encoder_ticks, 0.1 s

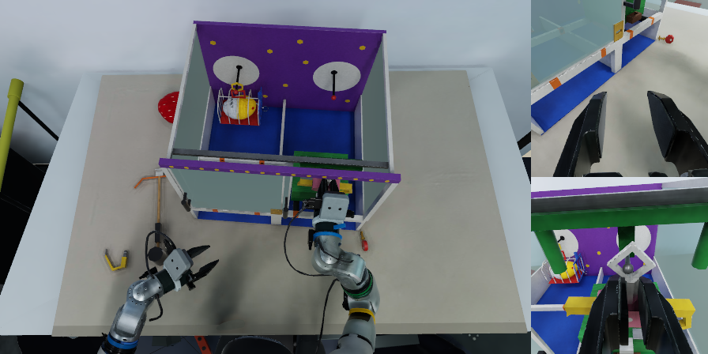R joints -61 -27 5 -26 78 60 -71, 390 -142 271, 99 -11 -9, -11 -99 -3, 13. L joints 12 64 32 -36 -57 37 -37, 257 129 149, 53 -77 -34, -82 -57 1, 36. Camera 75 -10 1044, 39 1 -92, -2 -100 -1
1352,1746,2102,1752,2931,2726,1246,13,2180,2779,2411,1640,1396,2471,1632,36

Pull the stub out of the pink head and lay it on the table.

1393,1750,2075,1650,3041,2756,1140,0,2137,2772,2351,1680,1330,2495,1623,35
